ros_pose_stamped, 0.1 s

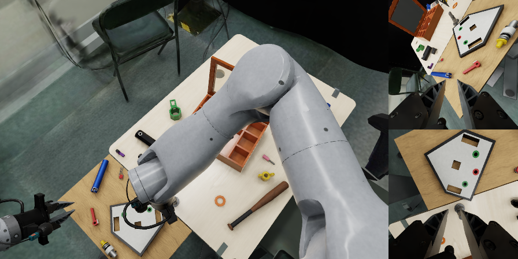R 291 -30 90, 0 0 -100, 100 -1 0, 22. L 426 221 81, 19 -72 -66, -69 38 -61, 22. Camera 91 -19 902, 41 -23 -88, -48 -88 0
right_pose: {position: {x: 0.2907, y: -0.0299, z: 0.0898}, orientation: {x: -0.712, y: -0.703, z: -0.002, w: 0.001}}
right_gripper: {position: 0.0224}
left_pose: {position: {x: 0.4262, y: 0.2211, z: 0.0815}, orientation: {x: 0.383, y: -0.828, z: 0.403, w: 0.071}}
left_gripper: {position: 0.0217}

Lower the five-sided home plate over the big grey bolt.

right_pose: {position: {x: 0.2920, y: -0.0272, z: 0.0898}, orientation: {x: -0.651, y: -0.759, z: -0.004, w: -0.003}}
left_pose: {position: {x: 0.4158, y: 0.2096, z: 0.0807}, orientation: {x: 0.318, y: -0.869, z: 0.373, w: 0.066}}
